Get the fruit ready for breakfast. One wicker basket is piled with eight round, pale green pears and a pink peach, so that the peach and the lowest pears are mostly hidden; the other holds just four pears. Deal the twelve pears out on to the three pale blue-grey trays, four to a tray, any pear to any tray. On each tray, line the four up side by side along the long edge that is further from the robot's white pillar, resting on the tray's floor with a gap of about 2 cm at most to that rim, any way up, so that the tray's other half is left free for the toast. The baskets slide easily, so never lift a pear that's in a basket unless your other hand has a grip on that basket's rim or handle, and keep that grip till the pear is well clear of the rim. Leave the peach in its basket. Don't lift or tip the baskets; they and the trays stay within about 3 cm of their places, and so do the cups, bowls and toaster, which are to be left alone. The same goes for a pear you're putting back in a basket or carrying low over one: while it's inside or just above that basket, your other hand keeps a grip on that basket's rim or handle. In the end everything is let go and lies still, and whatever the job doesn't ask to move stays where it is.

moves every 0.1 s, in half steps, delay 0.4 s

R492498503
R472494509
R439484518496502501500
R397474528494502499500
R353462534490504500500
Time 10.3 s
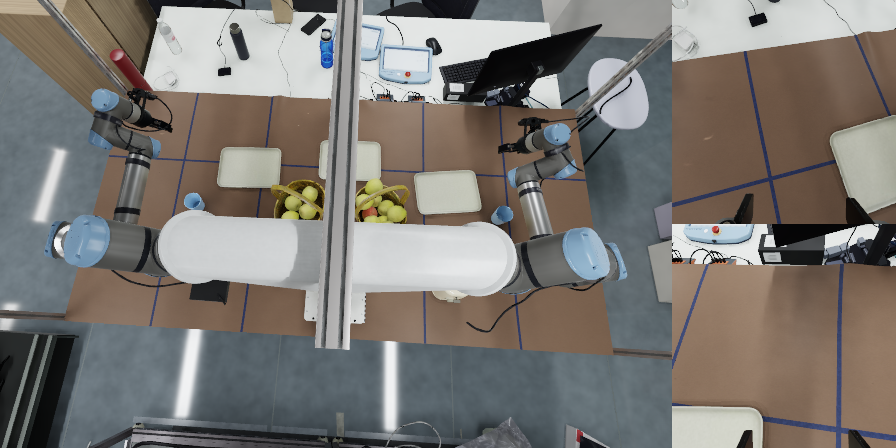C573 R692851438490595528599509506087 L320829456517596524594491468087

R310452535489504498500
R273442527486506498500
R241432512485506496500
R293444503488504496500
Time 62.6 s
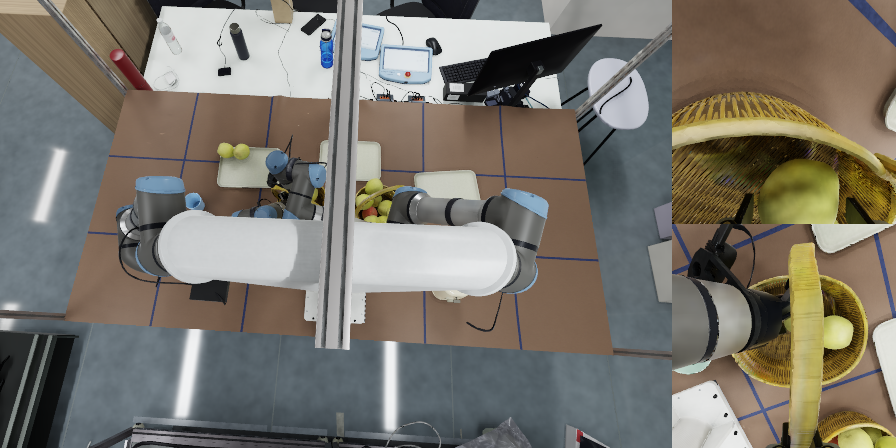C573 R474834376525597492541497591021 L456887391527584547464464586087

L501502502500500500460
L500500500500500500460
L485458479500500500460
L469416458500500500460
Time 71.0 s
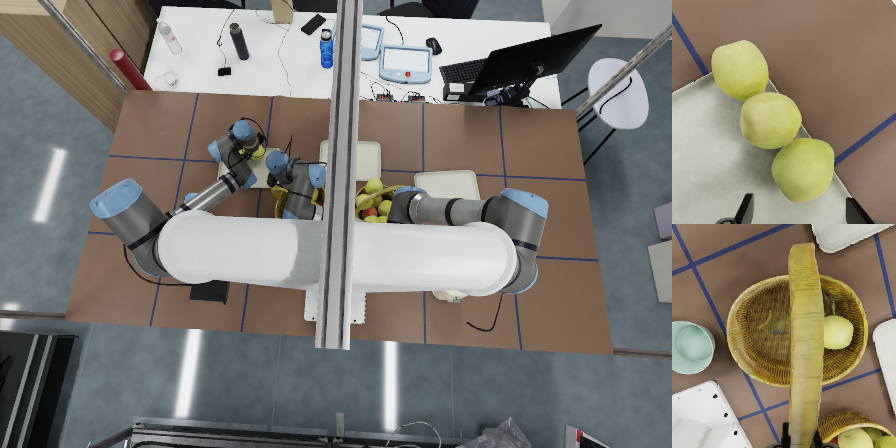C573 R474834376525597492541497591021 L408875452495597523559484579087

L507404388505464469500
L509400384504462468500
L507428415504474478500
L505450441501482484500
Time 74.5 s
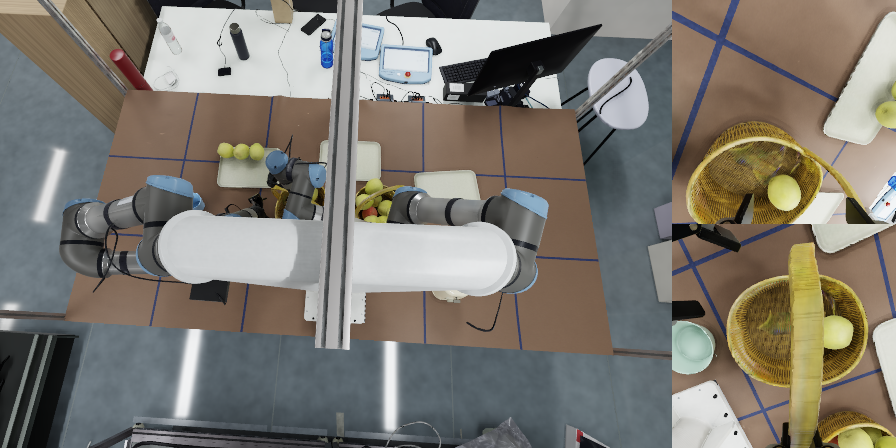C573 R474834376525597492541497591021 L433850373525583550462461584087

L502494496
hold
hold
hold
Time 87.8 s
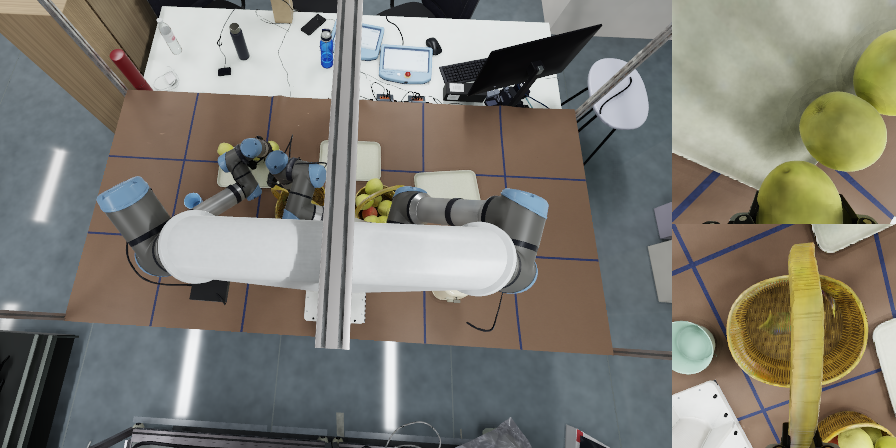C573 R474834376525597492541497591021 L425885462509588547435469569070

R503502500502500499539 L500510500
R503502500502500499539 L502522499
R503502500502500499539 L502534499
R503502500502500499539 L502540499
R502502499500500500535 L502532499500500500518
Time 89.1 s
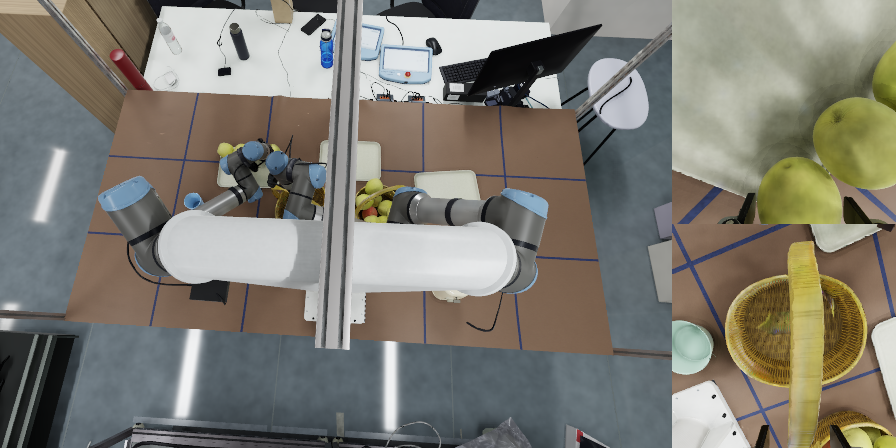C573 R474835376525597493541496591060 L426890461509588547435469570085

R482430537501492512500 L492378491503532508500
R487448534500492510500 L494406495505526507500
R490460531500494510500 L494426499503520505500
R491466528501494512500 L496438501502518503500
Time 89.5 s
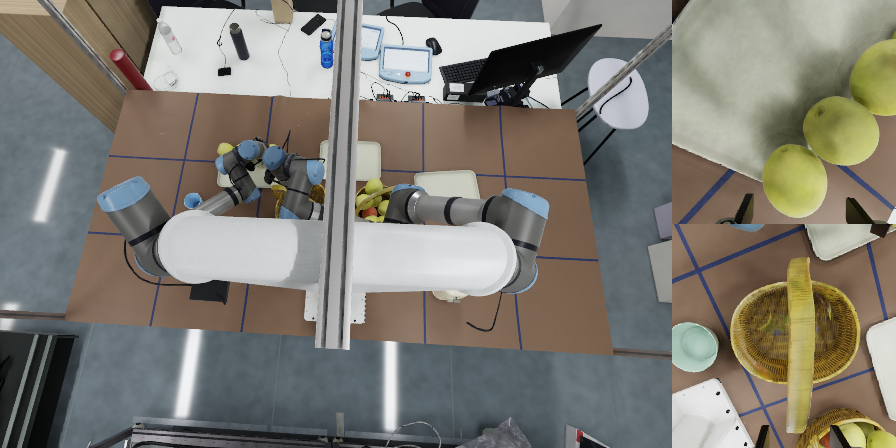C573 R472827377524597493540497592060 L425878457511588547440468573087

R491470528501494512500 L496442501502516503500
R492470527501494512500 L496444501502516503500
R493472529500494510500 L496446501502516503500
R494478523500494507500 L496456501502512503500
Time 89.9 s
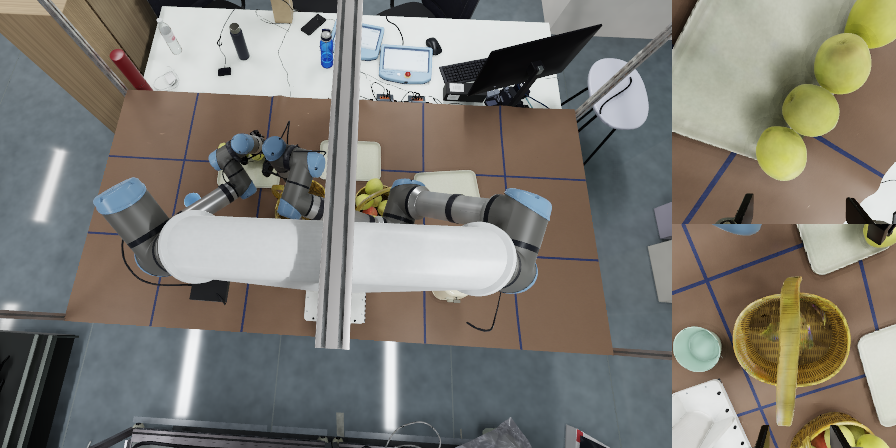C573 R470820381520598493537498593060 L425866456514587547450465579087

R494478523500494507500 L496458501502512503500
R494478523500494507500 L496456501502512503500
R493476525501494509500 L496454501501512504500
R494474526501494509500 L496450501501514504500
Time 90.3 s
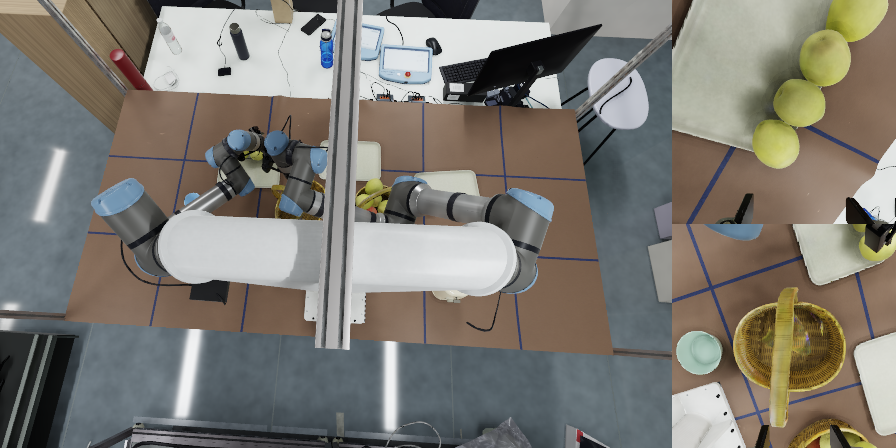C573 R470817384516598494535500594060 L425859456516587547456464582087

R492472527501494512500 L496448501501514504500
R492472527501494512500 L496446501502516503500
R492472527501494512500 L498446501502516503500
R493474529500494510500 L498444501502516503500
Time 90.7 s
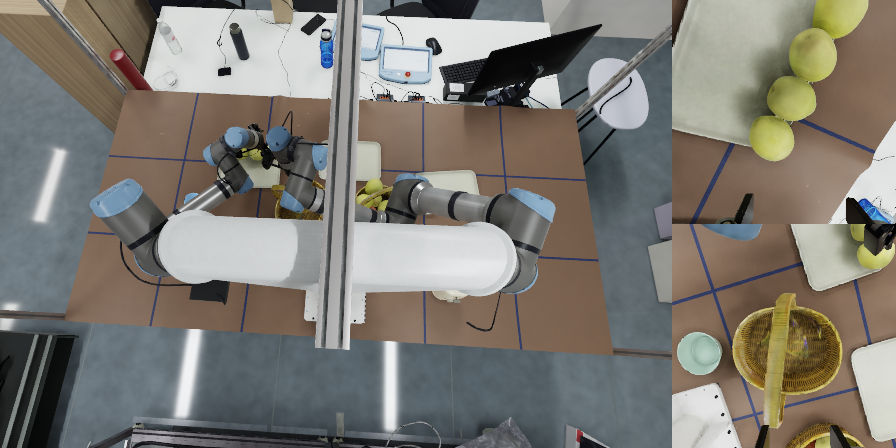C573 R469815387514599494533501594060 L425855456517587546461463584087

R496480522500496507500 L498456501502512503500
R496480522500496507500 L498456501502512503500
R496478522500496507500 L498454501502512503500
R496476525501494509500 L498452501502514503500
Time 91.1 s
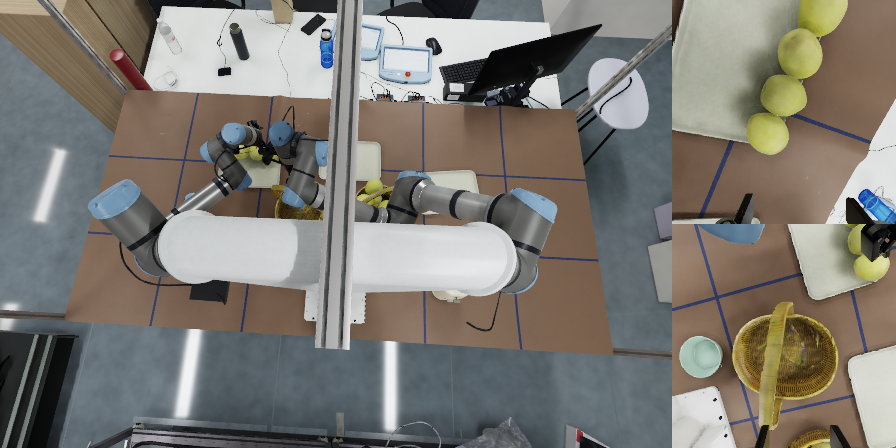C573 R468813390509599495530502595060 L424849456519587546467462586087

R495476528501494509500 L498448501502514503500
R495474528501494509500 L498446501502516503500
R493474529501494509500 L498446501502516503500
R493474529501494509500 L498446501502516503500
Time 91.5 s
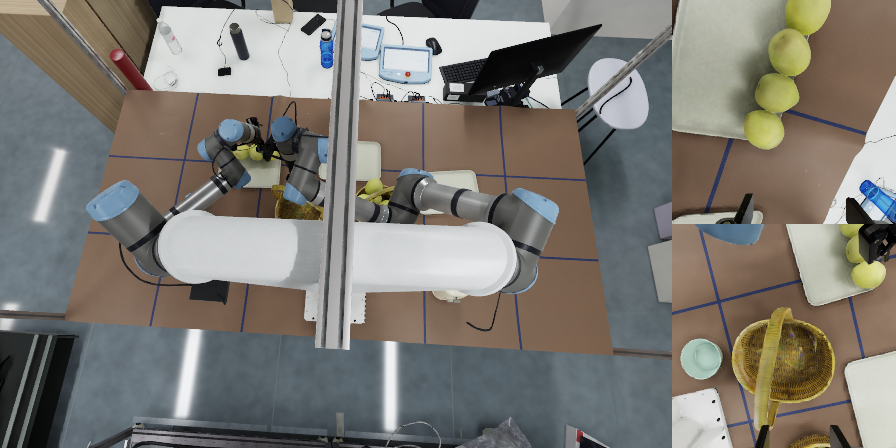C573 R468811392507600495529503596060 L424844456520587545472461588087

R492474527500494510500 L498446501502516503500
R493478522500496507500 L498456501501512502500
R495478521500496507500 L498458501501512502500
R495478521500496507500 L498460501501510502500
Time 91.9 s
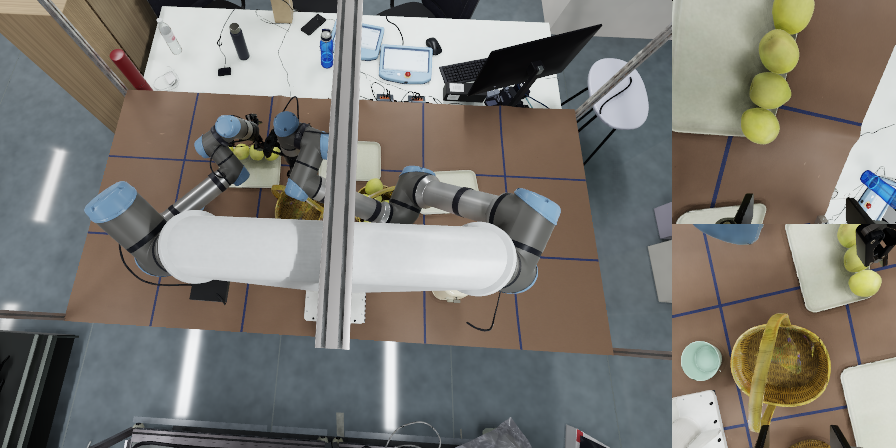C573 R468808395503600495526504596060 L424838456522587544479460589087

R495478521500496507500 L497460500501510502500
R495480521500496507500 L497462500501510502500
R494480519500496507500 L497464500501510502500
R495482518502496506500 L498466501501508502500
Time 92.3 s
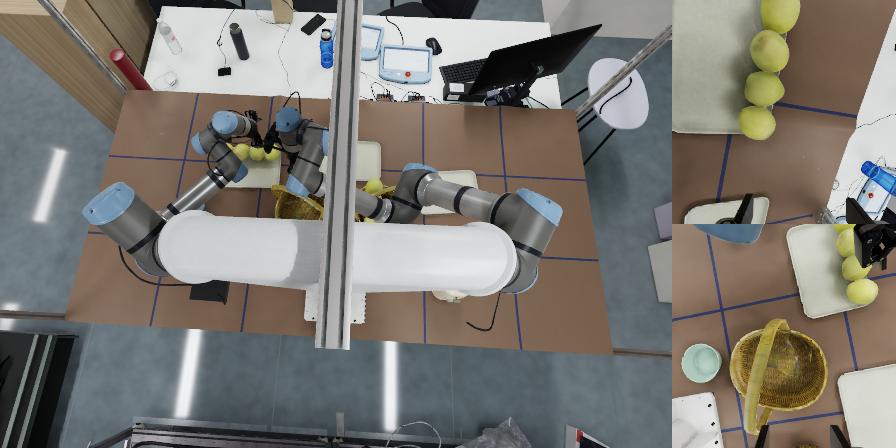C573 R467806398500600495524505597060 L425833456523587544484459590087

R496482515502496506500 L498468501501508502500
R496484515501496504500 L498470501501508502500
R496484512 L498472501501506502500
R496486512501498504500 L498476501501506502500
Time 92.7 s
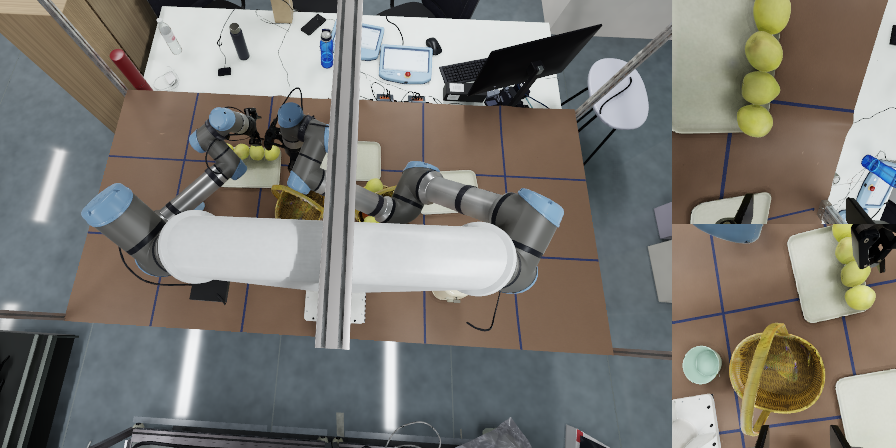C573 R467804400498600495522506597060 L424829456525587543488459590087

R496486512 L498478501
R496486512 L497480500501504502500
R497488509501498504500 L497480500
R497488509 L497482500501504502500
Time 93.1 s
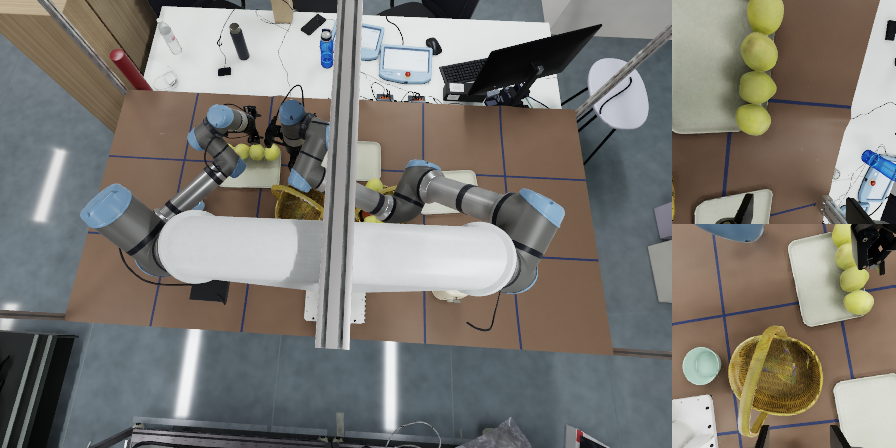C573 R466803401496600495521506598060 L425826456525587542492458591087

R497488509 L498482501
R497490509 L498484501
R499490508 L498484501500504500500
R497492507 L498486501
